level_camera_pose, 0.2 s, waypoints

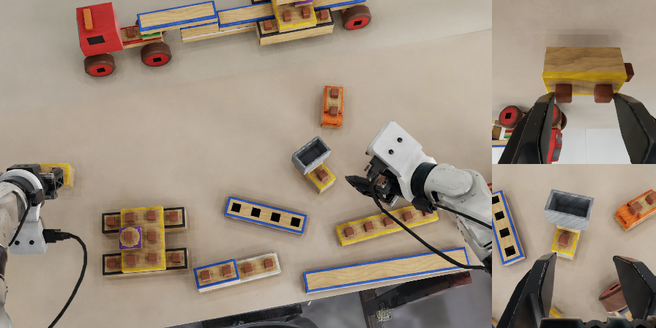R 169 822 269, -57 71 41, 59 1 81, 47. L -303 851 265, 0 86 51, -100 0 0, 45. Camera 929, 0 95 32, 100 0 0
R542706317443571541559501581047 L424713316500586551400500500045

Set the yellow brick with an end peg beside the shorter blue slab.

L425711315500587549400500500000
